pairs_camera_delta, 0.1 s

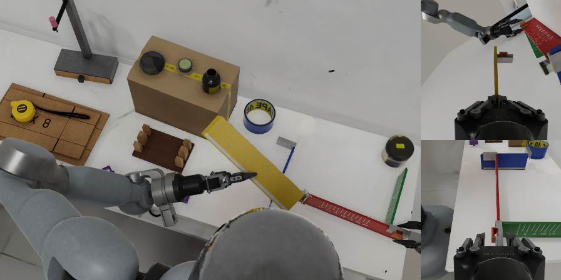R 471 235 1269, -65 8 76, 39 -82 42, 39. L 101 83 1200, 96 -18 -20, 19 -7 98, 6. Camera 1300, 0 -44 -90

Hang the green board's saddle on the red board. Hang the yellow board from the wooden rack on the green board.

R: position x=+23 y=-6 z=-27 rotation rx=+0.9 ry=-0.2 rz=-1.9 grip=+1 | L: position x=+0 y=+0 z=+0 grip=-6
